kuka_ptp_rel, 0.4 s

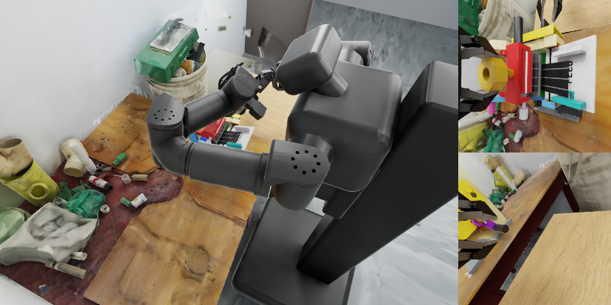R joints 11 -53 9 -90 -166 34 -37, 375 -277 82, 41 70 -59, -78 -6 -62, 33. L joints -95 12 -105 -121 -36 27 -91, 364 -76 271, 51 3 -86, -8 100 -1, 52. Camera -1 540 1028, 25 -52 -82, -90 -44 0

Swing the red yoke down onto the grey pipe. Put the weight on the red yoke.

R: PTP_REL {A1 0.08, A2 0.24, A3 -0.25, A4 0.02, A5 0.12, A6 0.09, A7 -0.27}
R: GRIP(33.4)
L: PTP_REL {A1 -0.06, A2 -0.63, A3 -0.31, A4 0.37, A5 0.13, A6 0.01, A7 0.08}
L: GRIP(10.4)
